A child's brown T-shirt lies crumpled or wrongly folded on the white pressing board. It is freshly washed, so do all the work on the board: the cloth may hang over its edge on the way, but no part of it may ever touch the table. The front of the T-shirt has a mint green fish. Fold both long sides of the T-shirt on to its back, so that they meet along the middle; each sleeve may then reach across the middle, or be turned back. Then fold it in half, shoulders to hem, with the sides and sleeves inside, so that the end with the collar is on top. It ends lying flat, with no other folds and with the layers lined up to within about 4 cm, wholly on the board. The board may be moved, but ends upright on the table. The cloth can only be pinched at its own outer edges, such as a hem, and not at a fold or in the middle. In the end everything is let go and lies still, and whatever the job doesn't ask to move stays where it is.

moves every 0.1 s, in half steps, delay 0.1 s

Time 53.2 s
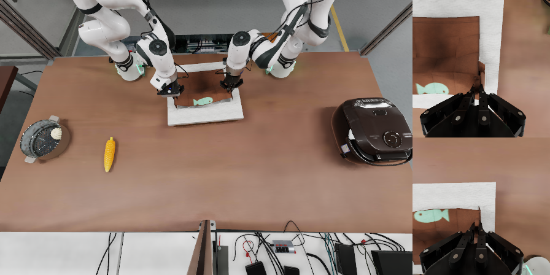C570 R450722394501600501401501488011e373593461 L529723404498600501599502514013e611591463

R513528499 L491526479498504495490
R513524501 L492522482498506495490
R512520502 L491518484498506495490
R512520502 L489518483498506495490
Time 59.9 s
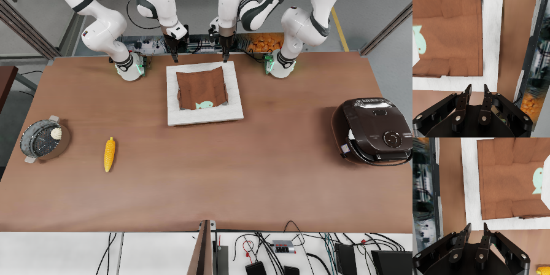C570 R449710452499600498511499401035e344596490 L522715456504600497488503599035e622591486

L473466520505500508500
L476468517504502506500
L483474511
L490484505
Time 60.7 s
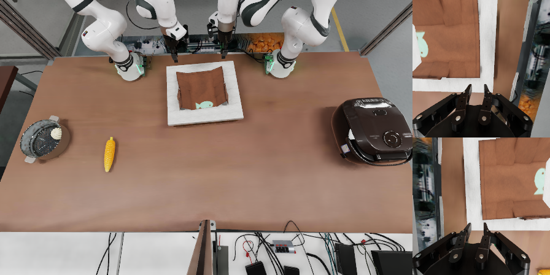C570 R449710452500600500512500401035e344597490 L519710458500600499488501599035e624592488

L500506500
L499506502
L499506502
L497506501
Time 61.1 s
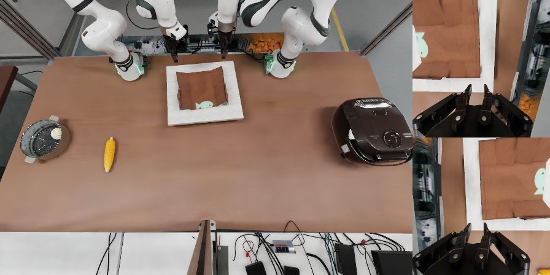C570 R449710452500600500512500401035e344597490 L519710458500600499489501599035e624592488

L497506501
L497506501
L497506501
L497504501
hold
L496498499
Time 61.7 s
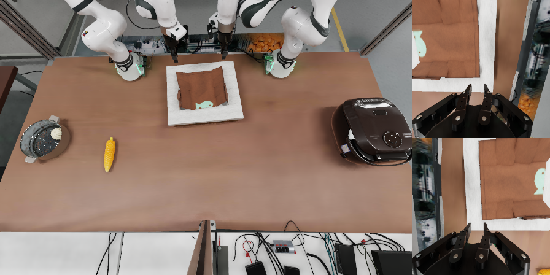C570 R449710452500600500512500401035e344597490 L519711458501600500489501599035e623591487

L496498499
L496498499
R500530494500498500500 L490526498499498502500
R499558485 L484554498499496504500
R497586480500494500500 L481582499499494502500
R499578485501494503500 L487576499500494500500
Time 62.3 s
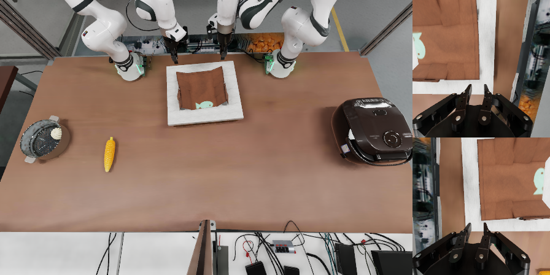C570 R448713451501600499512498401035e345596490 L517713459499600500489500599035e621591485

R502584490503494503500 L493582495499492497500
R505580491503496503500 L494576487496492499500
R508578490503496503500 L497572486494492498500
R507562494503496503500 L501556487494494498500
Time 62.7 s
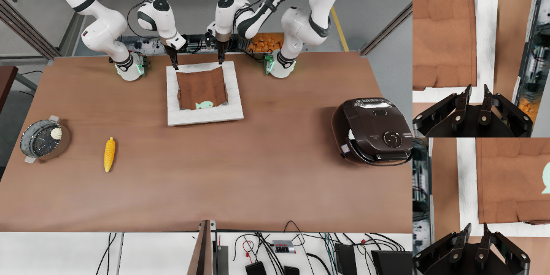C570 R447724449502600498514498401035e350594486 L515724460499600502487498599035e613591479

R508554497502496505500 L502548490494496498500
R507546498 L502542488494496500500
R507542498 L502538488492496499500
R505540498 L506534490492496499500
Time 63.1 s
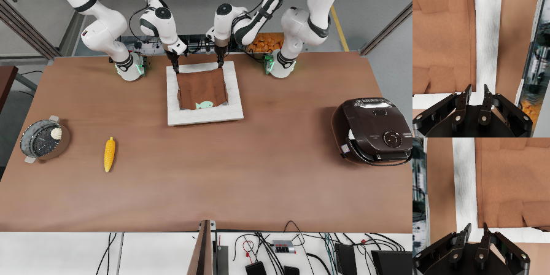C570 R448730449502600500514499401035e356593482 L515731460499600503486497599035e608591474

R504534495 L506526490494496500500
R504532495 L506524490494496500500
R504530495 L506522490494496500500
R505530498 L506524490494496500500
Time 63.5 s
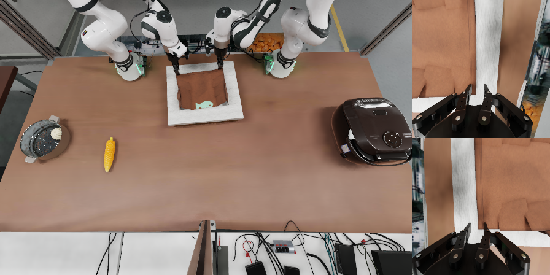C570 R448734449502600500514500401035e359593480 L514735460499600502486498599035e605592470

R505532498 L505524491494498500500
R505528498 L505522491494498500500
R503524499 L505516491
R503518499 L505510491496496500500
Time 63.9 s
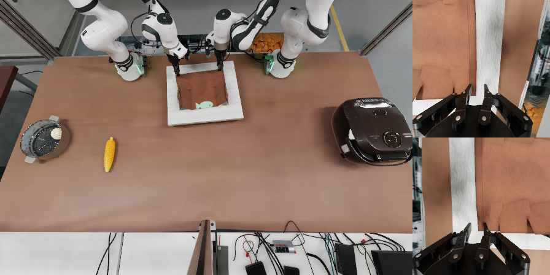C570 R448737448502600500515500401035e362592478 L514737459500600502486498599035e603592468

R503516499 L505506491496496500500
R504514500 L505504491495496502500
R505512498 L505504491495496502500
R504512500 L505502491496498500500
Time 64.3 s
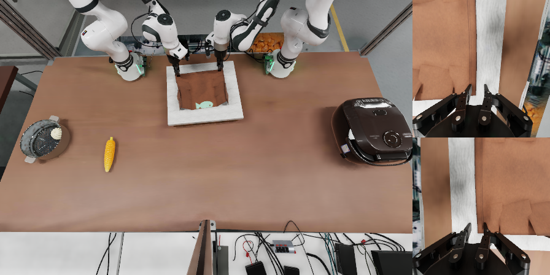C570 R448737448501600499516499401035e363592478 L514738459499600502485498599035e602592468

R506508502 L507502494
R507504503 L504500495
R508498501 L501498496
R506498500
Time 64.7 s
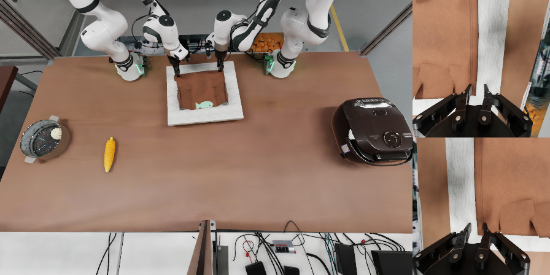C570 R448739448500600499515499401035e365592476 L515739459499600500485499599035e602592468

R504498501
hold
hold
R496498499
